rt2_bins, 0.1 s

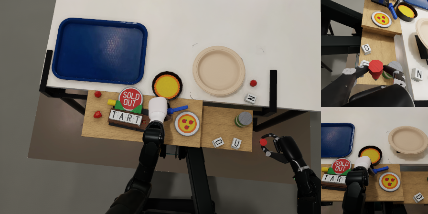R 371 -328 119, 18 71 -68, 96 2 27, 26, tips 0 102 181, 1 142 180, -8 100 123, -30 101 120, -51 110 120. L 478 42 30, 9 -49 -87, 97 24 -3, 24, tips 12 108 184, 12 149 184, 14 106 127, 37 110 123, 59 116 121. Camera 226 54 1233, 22 2 -98, 9 -100 0

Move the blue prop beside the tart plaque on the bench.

0 128 128 128 128 128 128 221 128 128 128 128 128 128 128 128 128 128 128 128 128 128 128 128 128 126 128 128 128 226 128 128 128 128 128 128 128 128 128 128 128 128 128 128 128
